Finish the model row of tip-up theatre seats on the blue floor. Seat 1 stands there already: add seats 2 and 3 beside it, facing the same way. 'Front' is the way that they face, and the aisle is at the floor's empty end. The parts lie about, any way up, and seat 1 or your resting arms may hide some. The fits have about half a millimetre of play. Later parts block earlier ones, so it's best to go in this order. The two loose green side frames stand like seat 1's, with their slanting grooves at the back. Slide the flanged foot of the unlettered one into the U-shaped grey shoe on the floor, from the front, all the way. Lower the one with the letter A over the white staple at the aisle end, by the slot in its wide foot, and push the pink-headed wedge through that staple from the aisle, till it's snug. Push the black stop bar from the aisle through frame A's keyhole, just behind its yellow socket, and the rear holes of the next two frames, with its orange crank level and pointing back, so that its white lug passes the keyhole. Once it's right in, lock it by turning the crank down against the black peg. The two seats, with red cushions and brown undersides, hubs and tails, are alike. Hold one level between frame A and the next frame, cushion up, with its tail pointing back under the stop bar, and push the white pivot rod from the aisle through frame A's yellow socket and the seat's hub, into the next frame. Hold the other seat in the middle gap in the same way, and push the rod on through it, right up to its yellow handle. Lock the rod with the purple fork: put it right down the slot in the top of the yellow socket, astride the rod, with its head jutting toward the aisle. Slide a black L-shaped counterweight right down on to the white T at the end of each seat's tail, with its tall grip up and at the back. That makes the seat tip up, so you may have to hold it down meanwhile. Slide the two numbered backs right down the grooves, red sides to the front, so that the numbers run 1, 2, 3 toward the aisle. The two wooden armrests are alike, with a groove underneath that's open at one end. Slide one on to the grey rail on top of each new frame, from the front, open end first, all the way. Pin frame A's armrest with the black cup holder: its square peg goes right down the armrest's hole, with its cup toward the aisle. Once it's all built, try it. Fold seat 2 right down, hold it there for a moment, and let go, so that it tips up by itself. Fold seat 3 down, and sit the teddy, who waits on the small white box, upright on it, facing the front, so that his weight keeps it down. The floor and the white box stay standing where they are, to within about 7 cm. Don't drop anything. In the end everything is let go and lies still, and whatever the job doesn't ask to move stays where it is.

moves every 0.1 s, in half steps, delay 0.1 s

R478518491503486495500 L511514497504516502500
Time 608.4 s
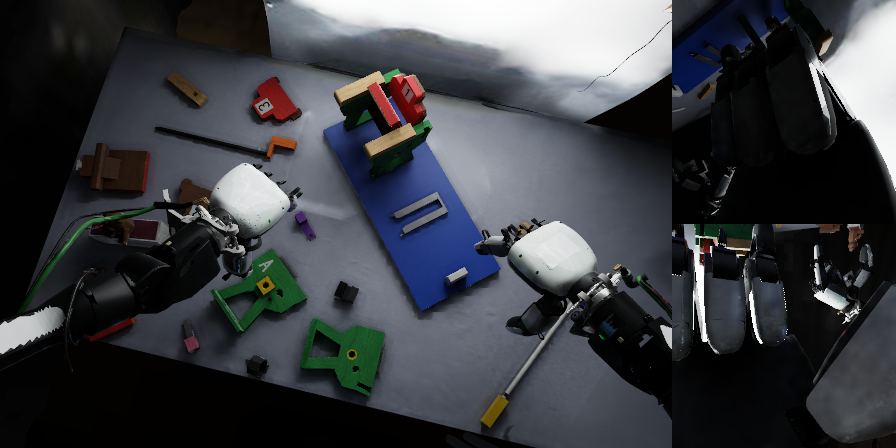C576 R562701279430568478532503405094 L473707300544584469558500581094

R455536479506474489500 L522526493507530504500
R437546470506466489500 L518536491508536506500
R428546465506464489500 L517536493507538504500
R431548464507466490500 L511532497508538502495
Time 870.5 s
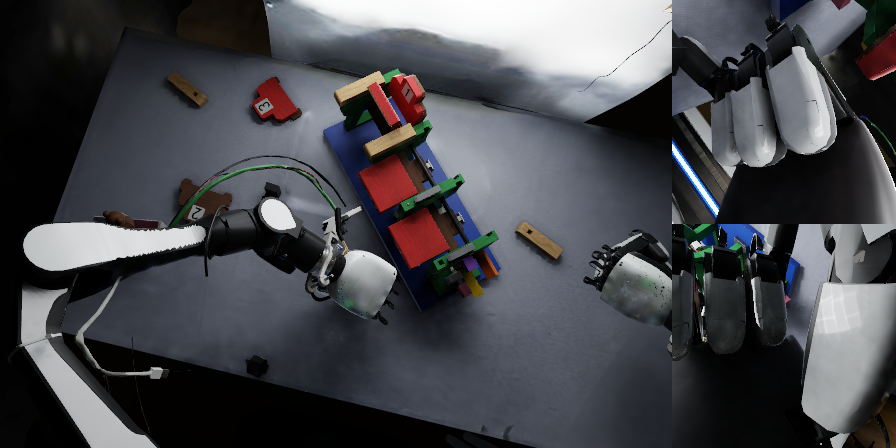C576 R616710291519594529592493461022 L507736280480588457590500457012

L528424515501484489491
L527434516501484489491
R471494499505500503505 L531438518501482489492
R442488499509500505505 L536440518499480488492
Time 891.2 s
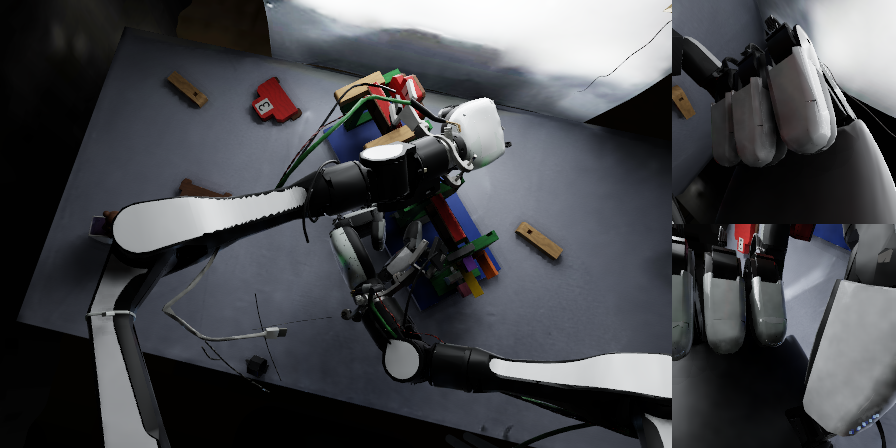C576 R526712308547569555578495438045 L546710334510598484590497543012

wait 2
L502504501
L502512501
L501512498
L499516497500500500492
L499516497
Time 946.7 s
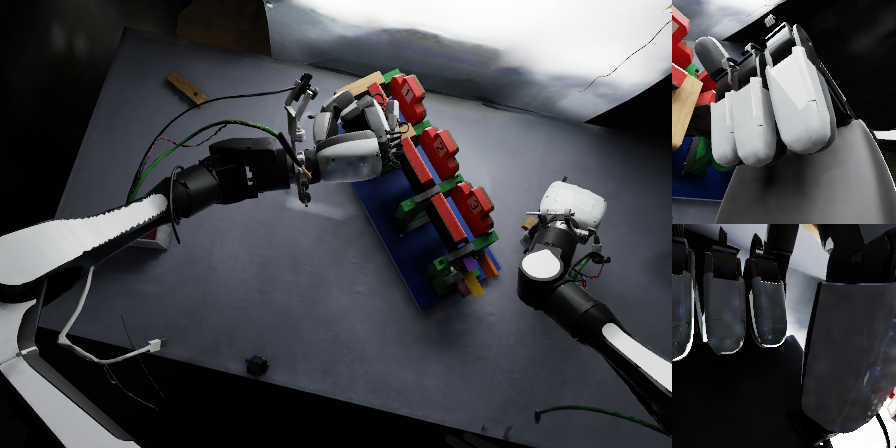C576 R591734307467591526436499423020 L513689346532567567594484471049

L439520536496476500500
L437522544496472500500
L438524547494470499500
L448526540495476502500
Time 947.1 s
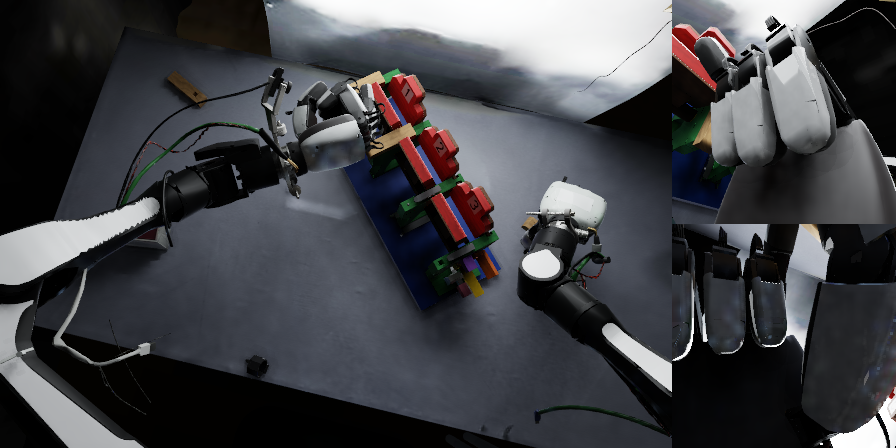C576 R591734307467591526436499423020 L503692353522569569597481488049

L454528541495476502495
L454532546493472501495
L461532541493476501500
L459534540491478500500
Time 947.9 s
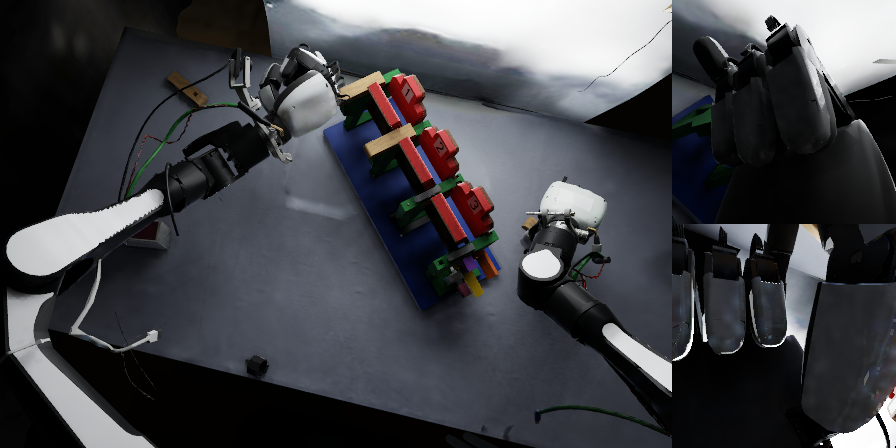C576 R591734307467591526436499423020 L484703370501577564595480523046

L438534533482482500500
L432534528482482500500
L431536520481482497500
L434532515483484498500
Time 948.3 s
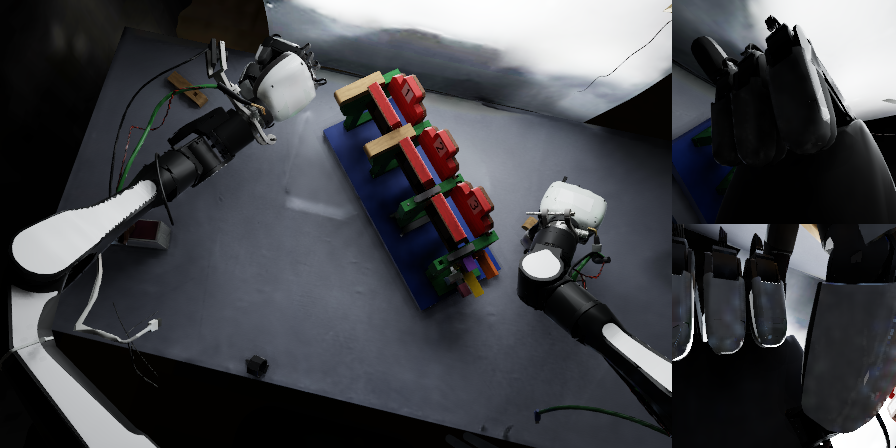C576 R591734307467591526436499423020 L473710375496586551591482537043

L434534511480484499500
L431538507479482498500
L438534506483484498500
L437534504483484498500
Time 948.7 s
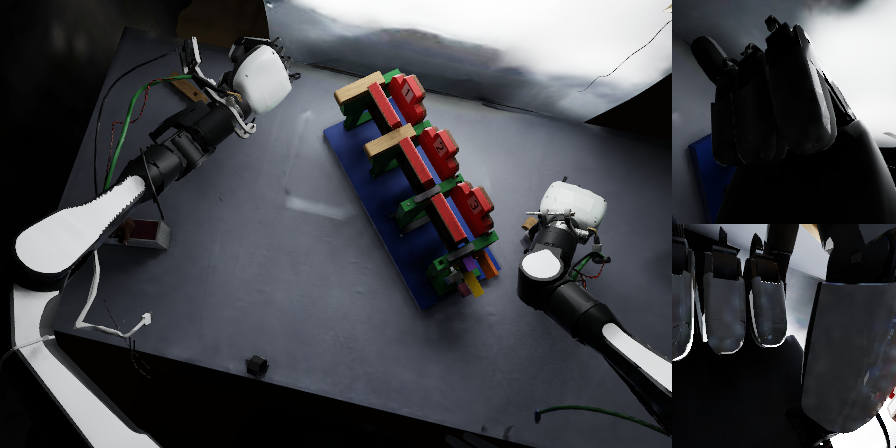C576 R591734307467591526436499423020 L462717376494593537586485549043

L435538500479482496500
L443536497483484498500
L441534496483482498500
L443536493481482497500
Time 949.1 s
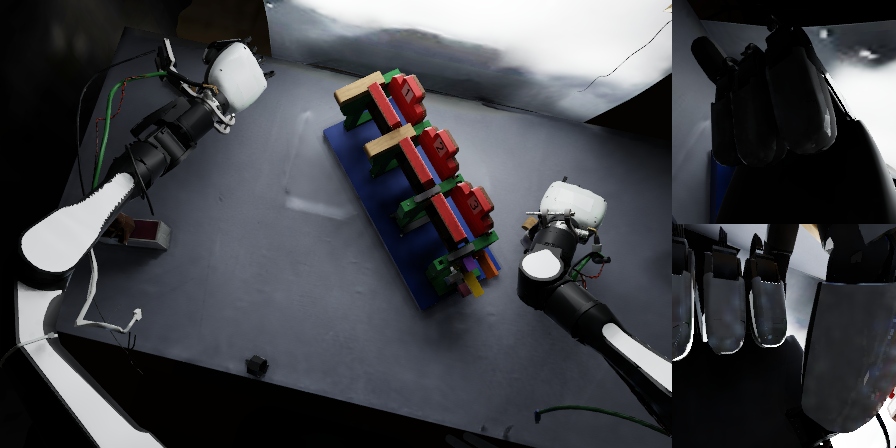C576 R591734307467591526436499423020 L451724376495597524579489561043

L445532494485484499500
L462518499493490501500
L472516497493492501500
L476518494492492498500
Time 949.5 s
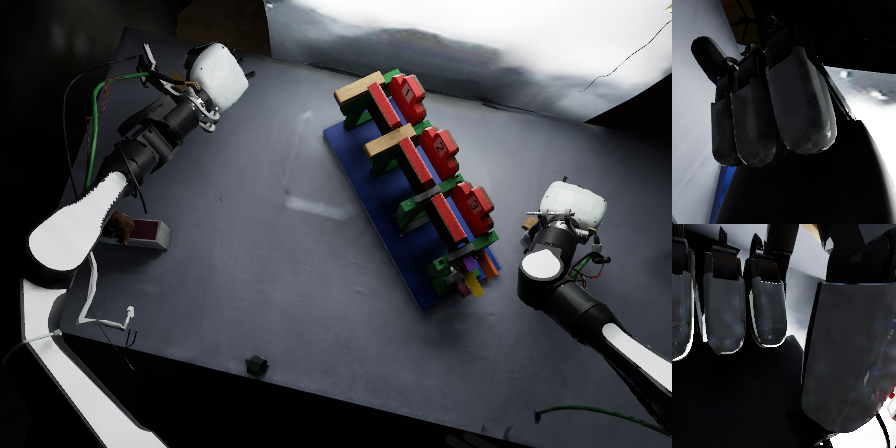C576 R591734307467591526436499423020 L442729375495599514573494569043

L474518493491492500500
L475516496493492501500
L479512498496494500500
L482512495496496500500
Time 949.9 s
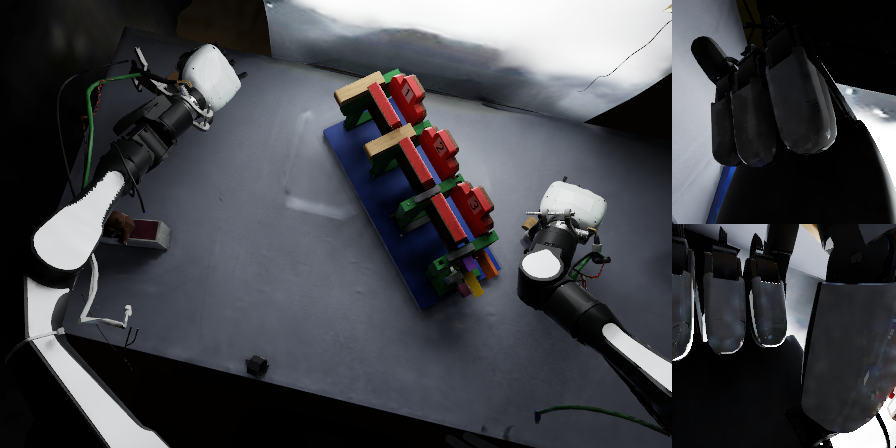C576 R591734307467591526436499423020 L439732374496600509569496572043

L484510496496496500500
L484510496496496500500
L483510498496496500500
L488508498
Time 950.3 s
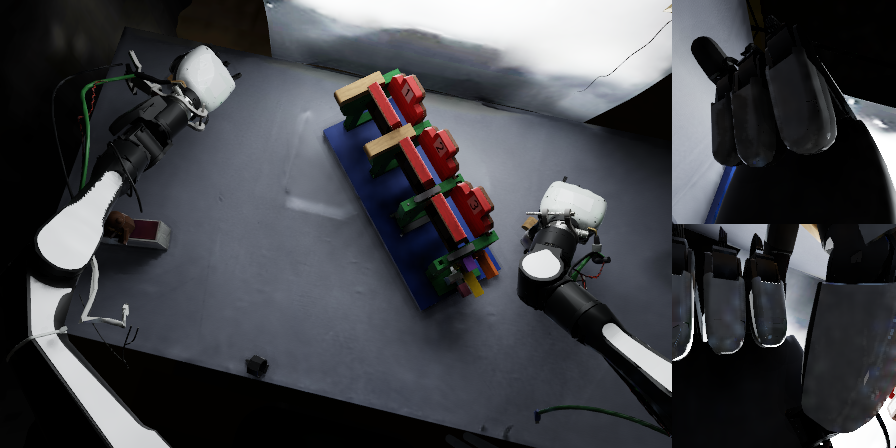C576 R591734307467591526436499423020 L436733373497600506567498575043

L491504500
L496502500
hold
hold
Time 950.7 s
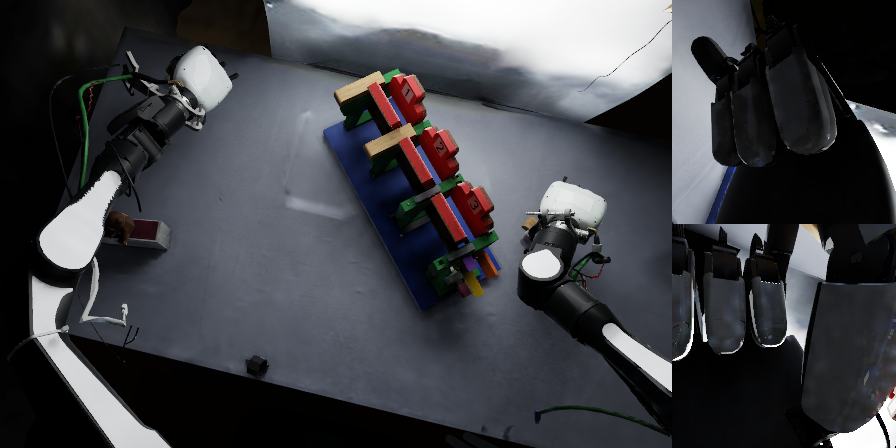C576 R591734307467591526436499423020 L435734373497600505566498575043

hold
R487476486498492499490 L501514507
R474454473496484498490 L502526517501498503500
R466440466498482499490 L506534523
R478460477499490502490 L506526514
R475462474499488502490 L503522508
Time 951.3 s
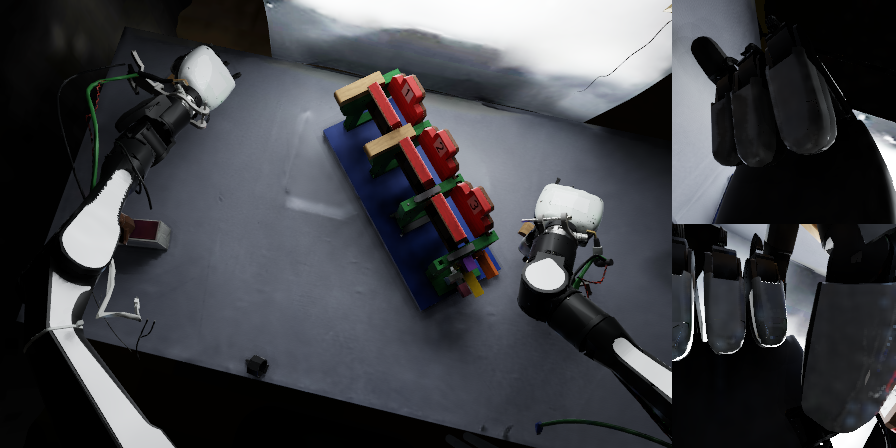C576 R586726303466592521444498417020 L436738375496600505565499576043

R470454466498482499490 L498522504
R464444461498480499490 L496524503
R474464475500488500490 L500516500
R473466475501488503490 L503510499500500500493
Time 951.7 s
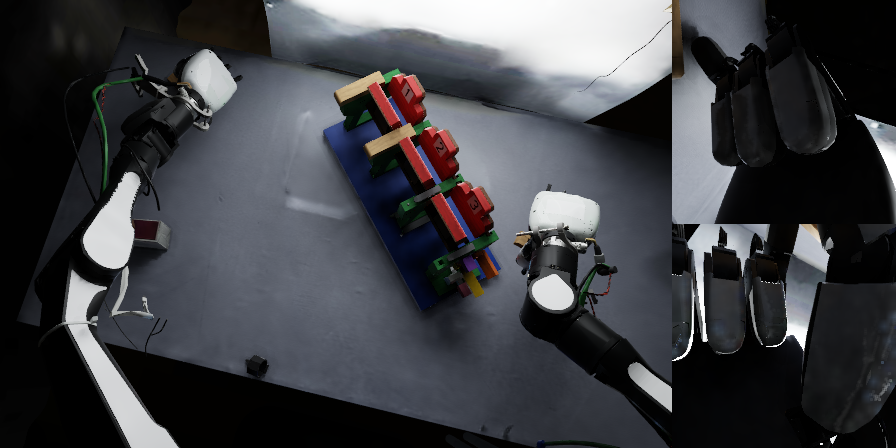C576 R581717297465592516453497412020 L435742377495600505565499576043

R466458466500482500490 L504512497498500499493
R460446459500478500490 L506516497498500499495
R472466472500486500490 L505514496
R465470475502484501490 L505512494
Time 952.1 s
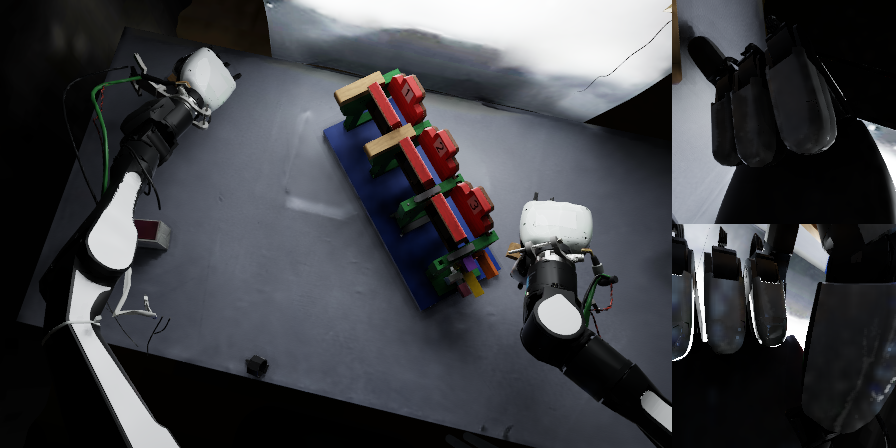C576 R575710291464593511463497407020 L435742377496600506565498576037

R455466470502478501490 L506512492
R448458466502476501490 L505512494
R436466471501472503490 L505512494497500501464
R428472478503470504490 L505512494497500501464
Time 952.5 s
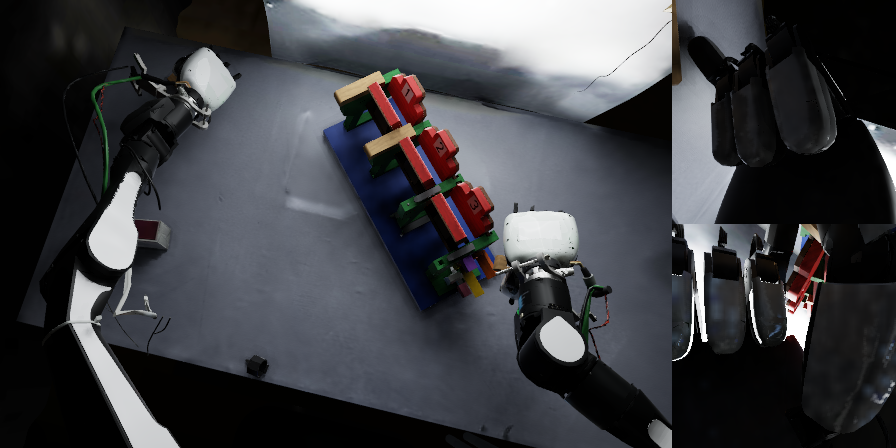C576 R567703286464593506477497403020 L435742377496600506565498576030

R436480485503472504490 L506506492498500499479
R434484488504472502490 L504504493498500499483
R427486489502468501490 L506506492498500499483
R437490492501474503490 L503504495498500499483
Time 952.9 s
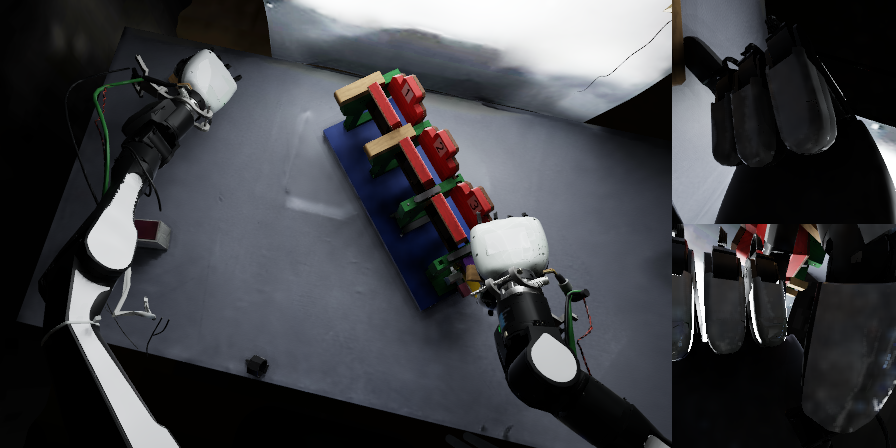C576 R556700283463593500495498400020 L435742377495600506565498576020

R429492493502470505490 L503504495
R427494494503466504490 L502504496
R442494495503474504490 L502504496
R437500495503472504490 L502504496
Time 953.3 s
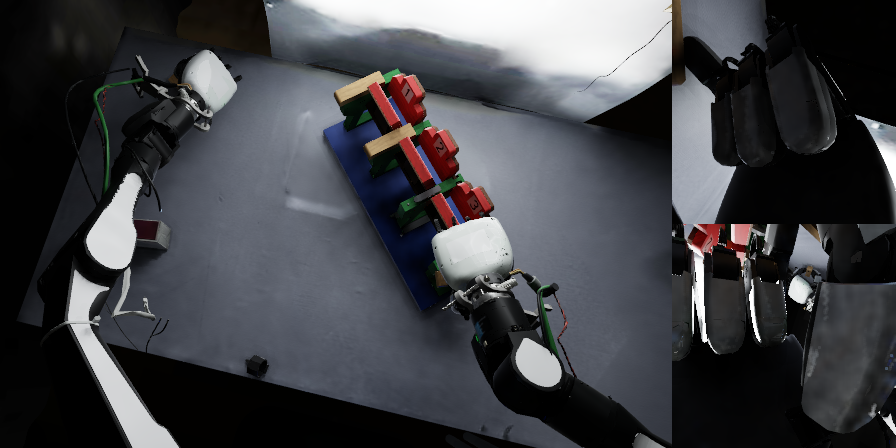C576 R544698282461592494514500401020 L435742377496600506565498576020

R437506496503468504490 L502504496
R448508496501474503490 L502504496
R458514499499478502490 L501504498
R468520501500478500490 L501504498
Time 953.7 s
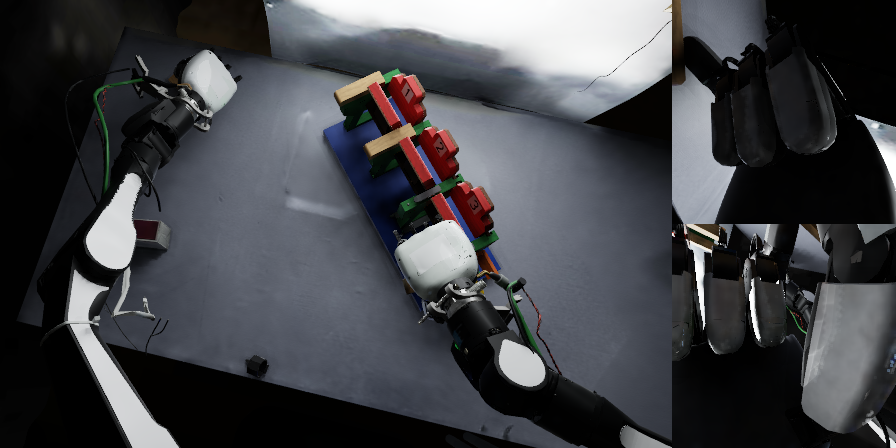C576 R533699281461591488532502405020 L435742376496600506565498576020

R470520502500478500490
R473518500499482502490 L501504498
R481510502499490502490 L503502499
R495510504
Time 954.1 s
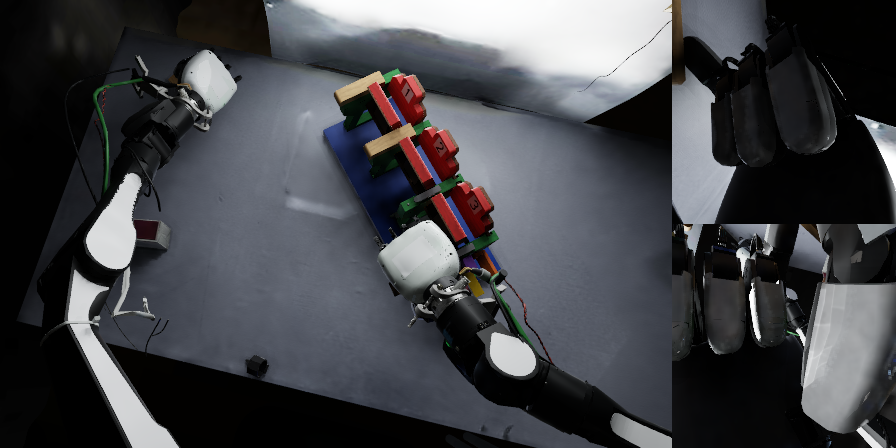C576 R529702281462591484543502410020 L435742376496600506565498576020

R503512506500496500490
R508514506
R509514505500496500490
R508512506
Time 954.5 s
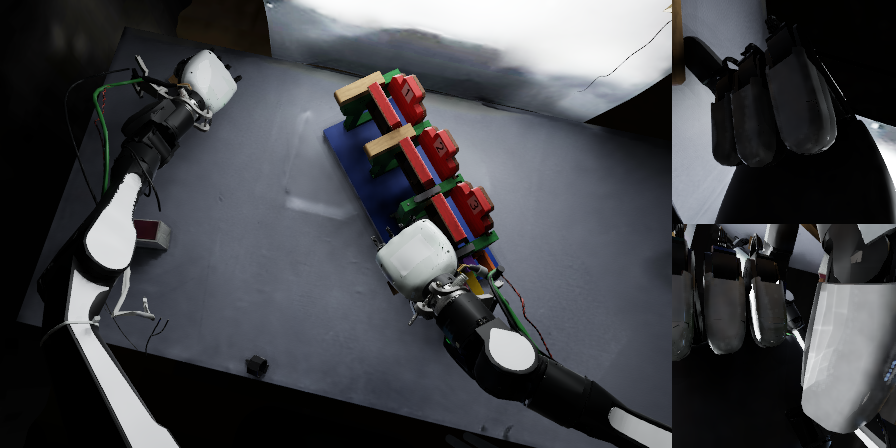C576 R529704282462591483545502411020 L435742376496600506565498576020

R509510505
R507506504
R504504502
hold
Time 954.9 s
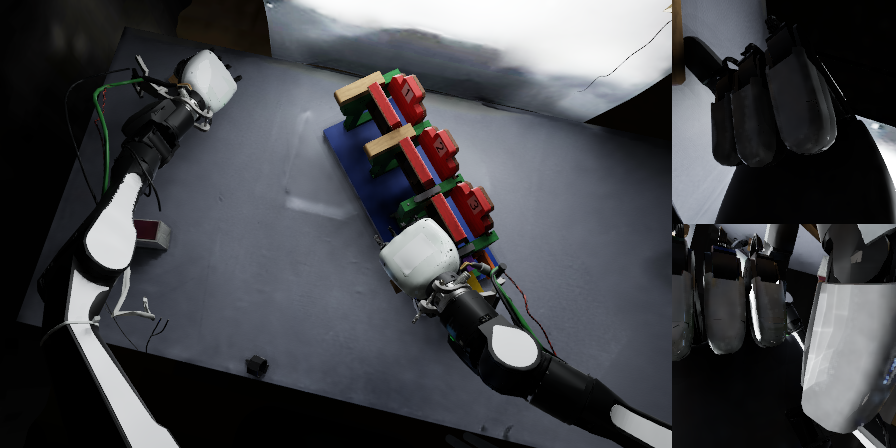C576 R530705283463591483546502411020 L435742376496600506565499576020

hold
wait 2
R505504503
R511504506
R516504508
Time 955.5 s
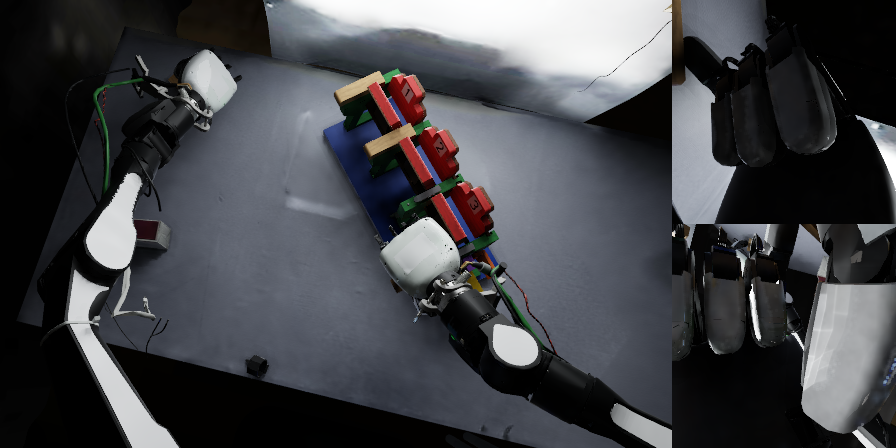C576 R530706283462591483546502411020 L435743376496600506565499576020

R516504508498500499490
R512502506
R512500508
R515500510
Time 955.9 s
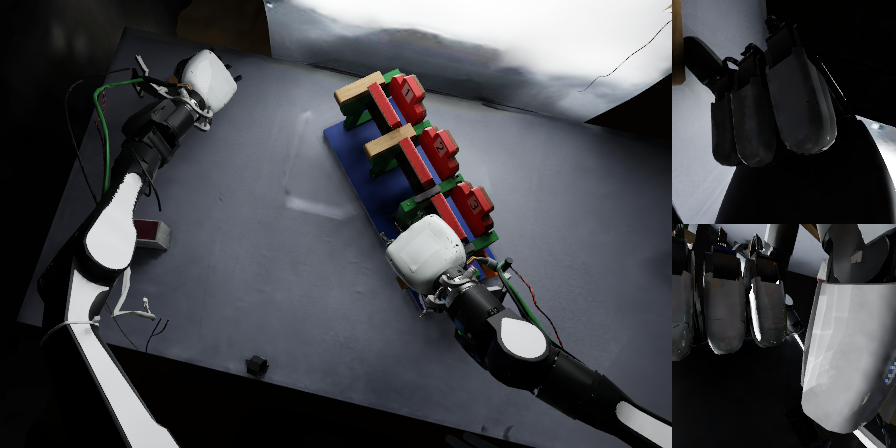C576 R532706284463591481547501412020 L435743376496600505565499576020

R516500508
R512500506
R505498503
hold
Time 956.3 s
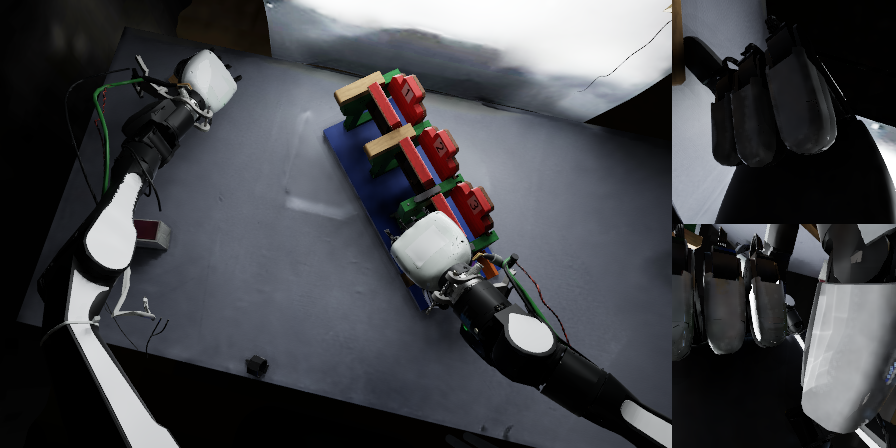C576 R534706285463591481547501412020 L435743376496600505565499576020

hold
hold
R512498506
R521498511
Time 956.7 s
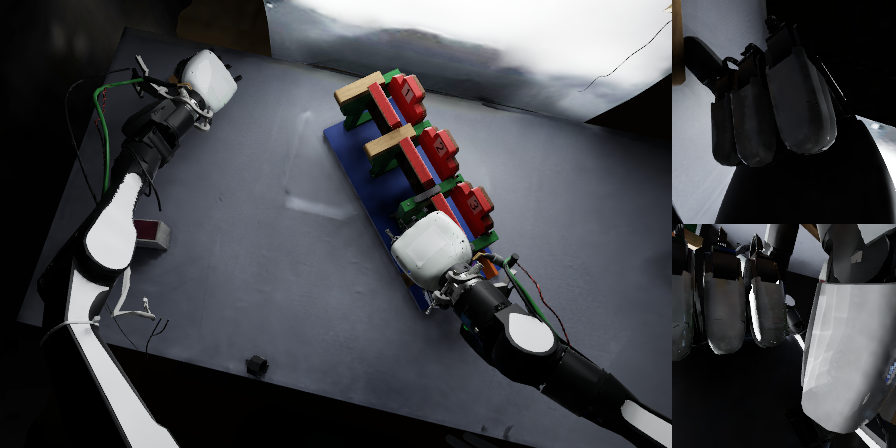C576 R534706286463591481547501412020 L435743376496600506565499576020

R527500516
R531500518
R521498511
R521498511
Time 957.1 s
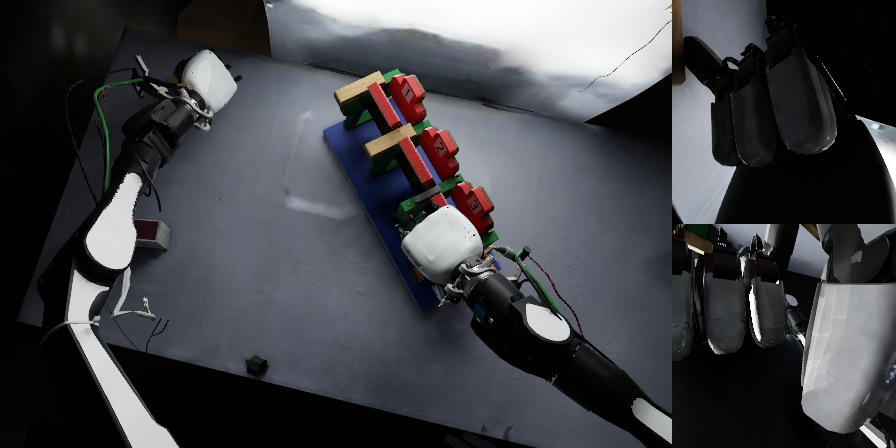C576 R538706287462590480548501412020 L435743376496600506565499576020

R525500513
R519500512
R512500508
R511500506
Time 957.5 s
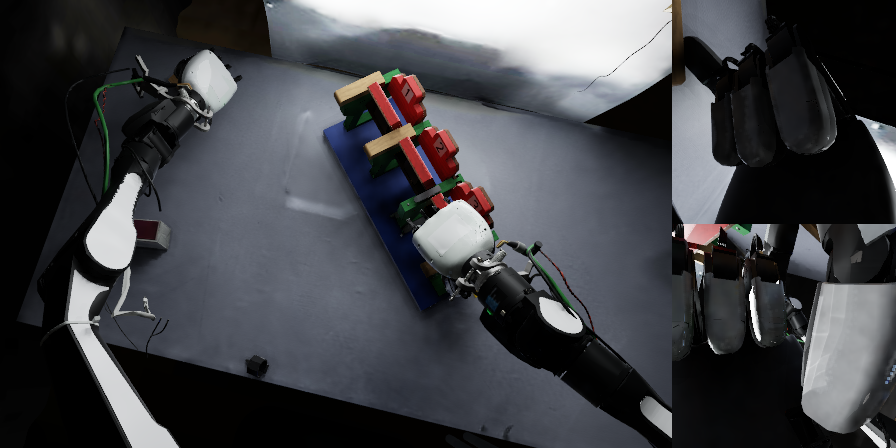C576 R542706289463591481547501412020 L435743376496600506565499576020

R514500507
R520500510
R520500513
R520500513
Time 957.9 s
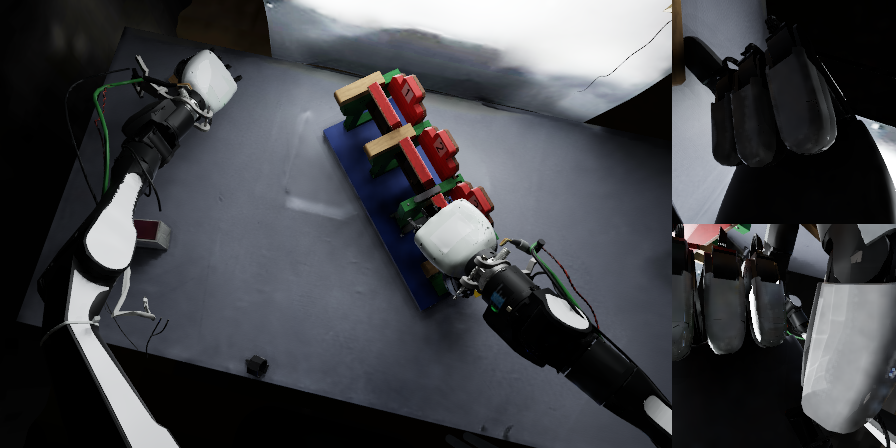C576 R542706289461590480548501412020 L435743376496600506565499576020

R520500513505502496490
R519500512505502494490
R519500512504502493490
R520500510504502493490
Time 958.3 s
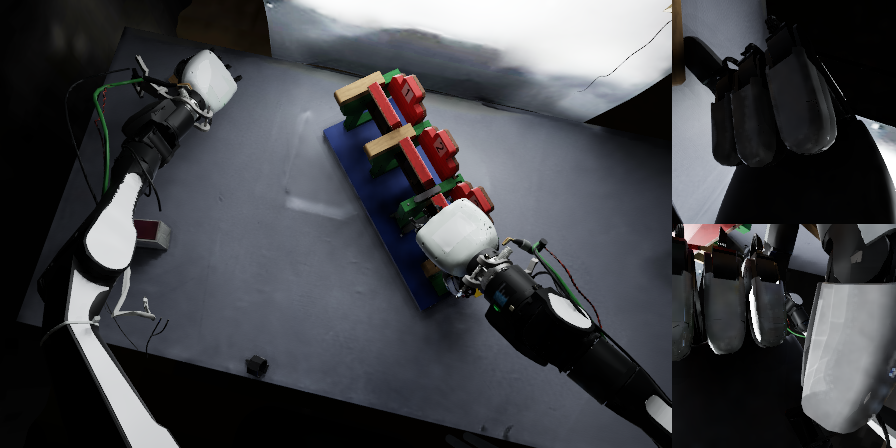C576 R542706290460589480547501412020 L435743376496600506565499576020

R513498509
R510498507
R508498506
R509498505
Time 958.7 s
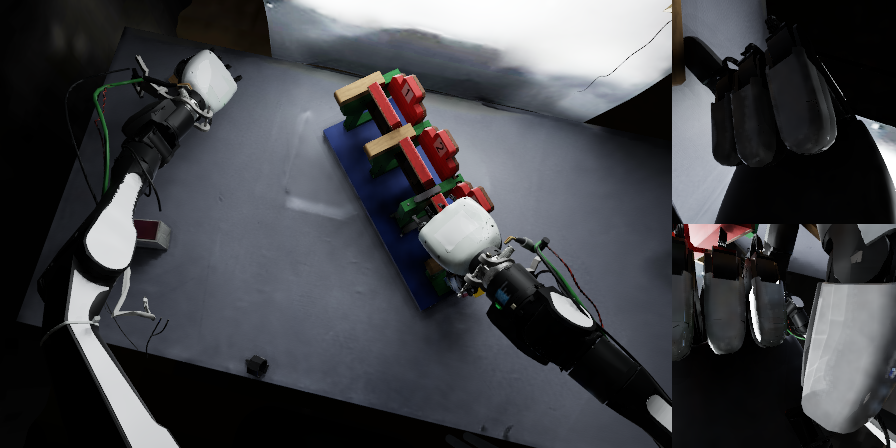C576 R543706290461590480547501412020 L435743376496600506565499576020

R507498504
R507498504
R505500503
R504500505
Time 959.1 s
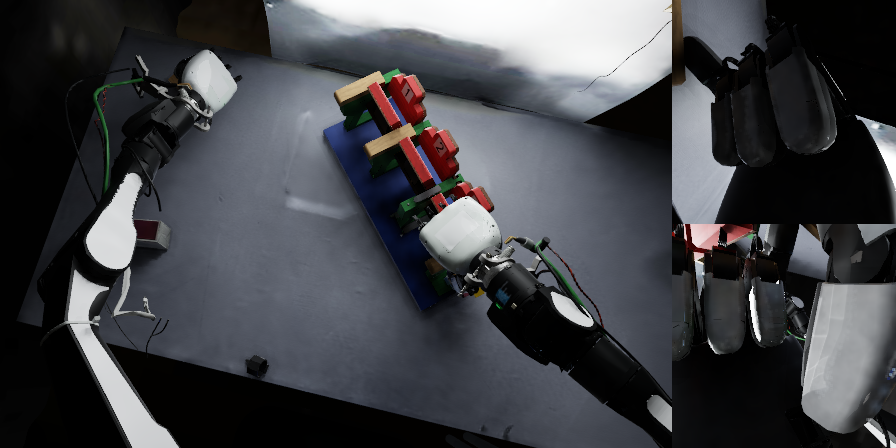C576 R543706290461590481547501412020 L435743376496600506565499576020

R504500502
R504500502
R504500502
R504500502
R504500502
R504500502
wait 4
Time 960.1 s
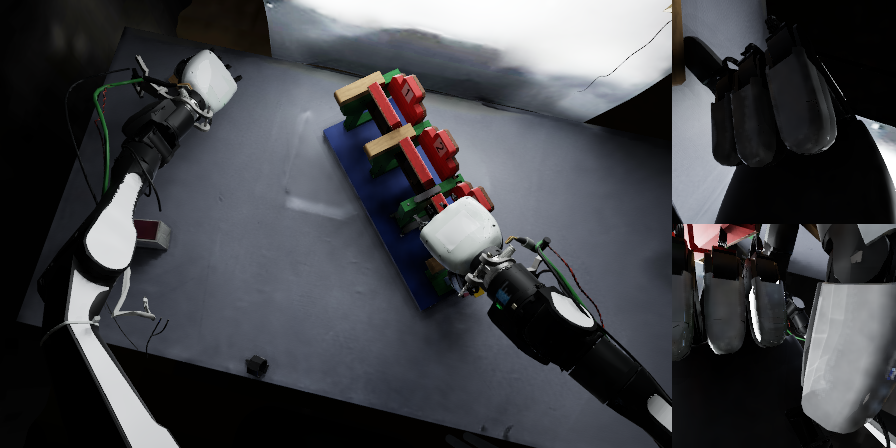C576 R544706290462590481547501412020 L435743376496600506565499576020

hold
hold
R502502501
hold
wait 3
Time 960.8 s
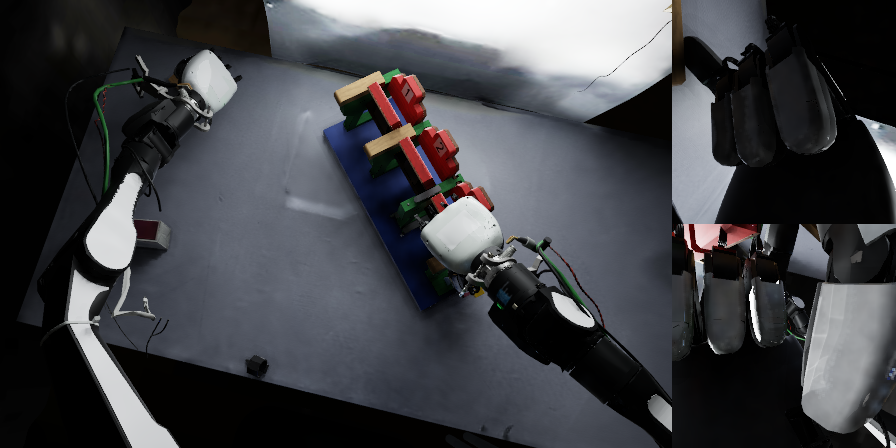C576 R544706290462590481547502412020 L435743376496600506565499576020

R500502500500500500520
R500502500500500500520
R501502498498500499516
R489504490495500504509
R479504484495498506506
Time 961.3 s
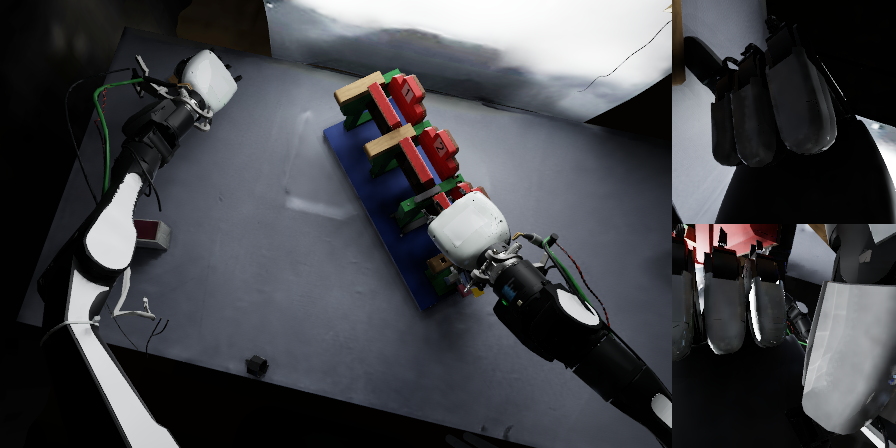C576 R547706293464592484545502411028 L435743376496600506565499576020

R481502488496496503505
R485502490
R489502494
R493500496
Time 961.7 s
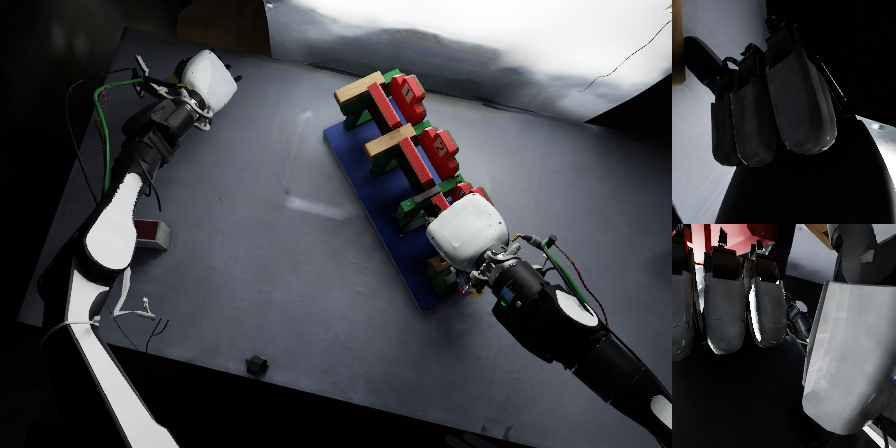C576 R546706292464592483545502411030 L435743376496600506565499576020

R496500498
hold
hold
hold
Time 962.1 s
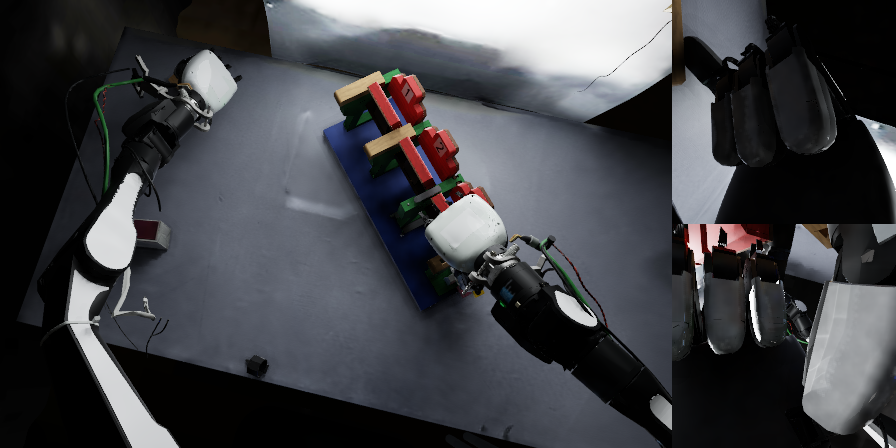C576 R546706291464591483546501411030 L435743376496600506565499576020

R496494498 L506478497500508500490
R496490495 L514458494501514498490
R496492495 L510458498501510498490
R490478493 L499442506505510498490
R487466491 L494424511507512499490
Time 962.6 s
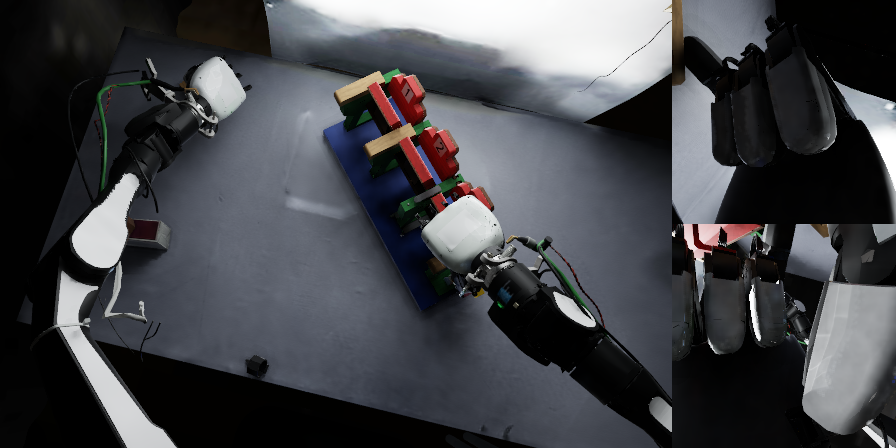C576 R544705290464591482547501411030 L441742372497600501571501570020

R486466493 L485430517509506500490
R492476494 L476446524511500501490
R498484495 L473464522509498505490
R500486496 L476470519507498504490
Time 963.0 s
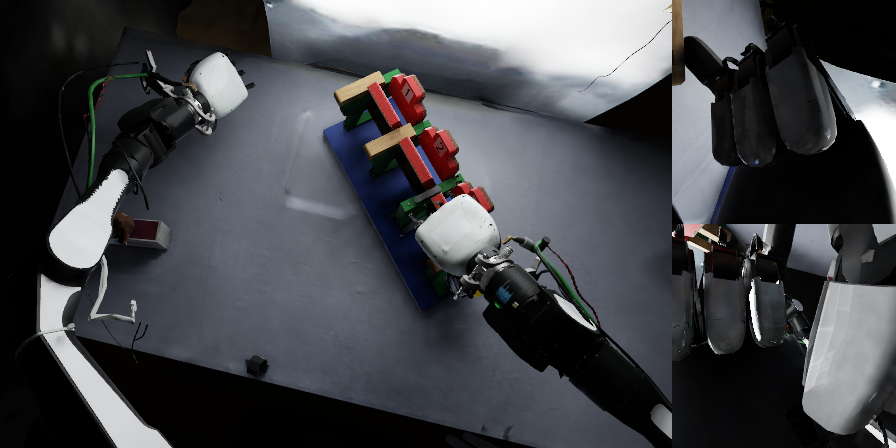C576 R542699289463591482547501412030 L442736372499600502575500567020

R497486496 L476470519508498502490
R497486496 L476468519508498502490
R499492497 L479474514505498503490
L486482511
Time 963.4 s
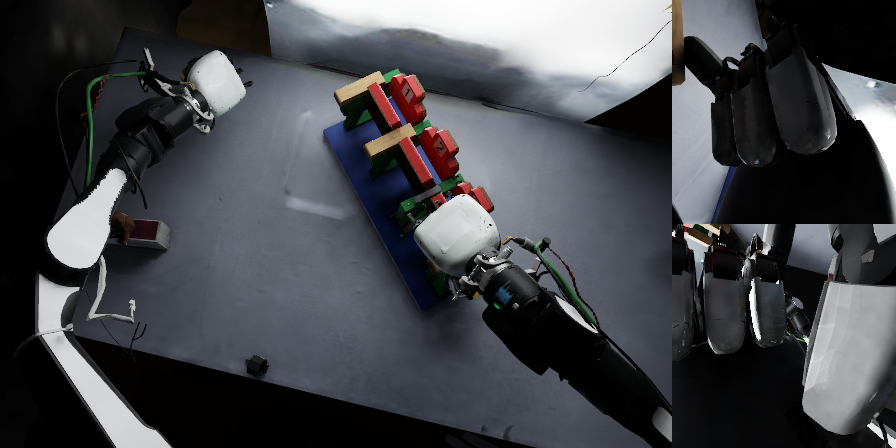C576 R541697289463591482547501412030 L441735373498600504575499567020

L495492506
hold
hold
hold
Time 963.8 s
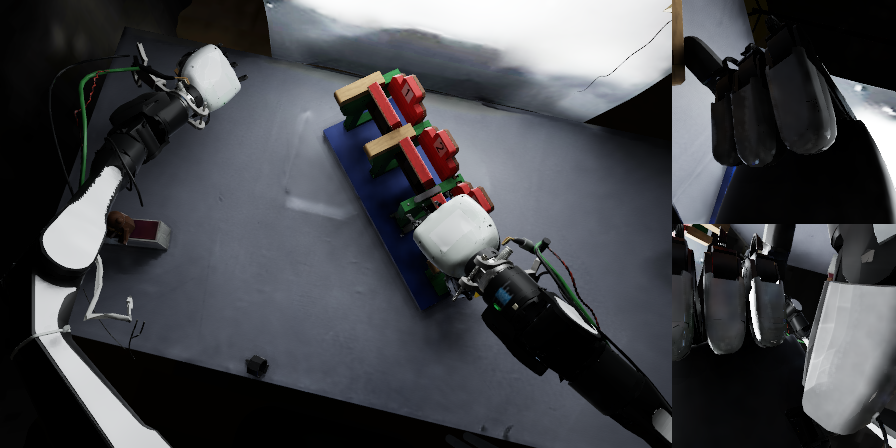C576 R541697288463591482547501412030 L439733374497600505574499567020

hold
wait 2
R527488496495508502508 L518496487500510500490
R554476492489516503508 L535490475500520500490
R575472494487524503507 L548488468498526499490
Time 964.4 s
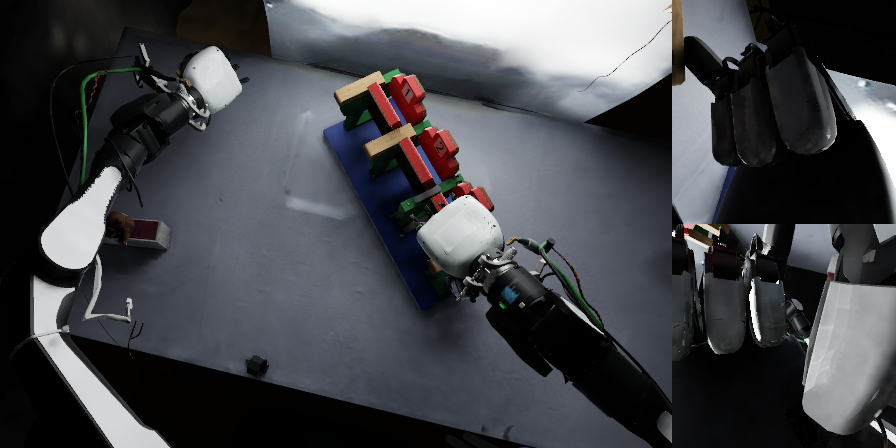C576 R543695287462590480545499411032 L441733373496600505577499564020

R585482497487524503510 L549486467500528500490
R585490497487520504509 L547486466500528500490
R582494498487520504508 L545486465500526500490
R586498499487520504509 L545484465499526497490
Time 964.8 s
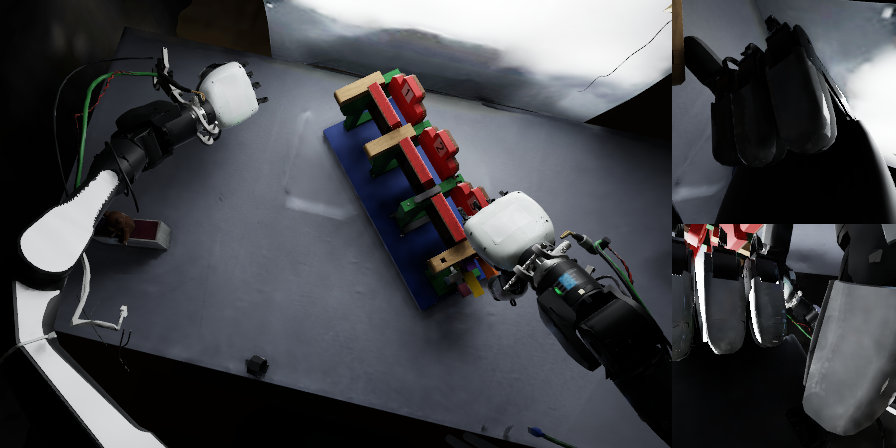C576 R557692286458588477534492406037 L450730366496600506587500549020

R584504499487518504508 L547484461499526497490
R582508498488516505507 L544484462500526500490
R584508494488514505507 L545486460500526500490
R583510491487516507507 L544486458501528498490
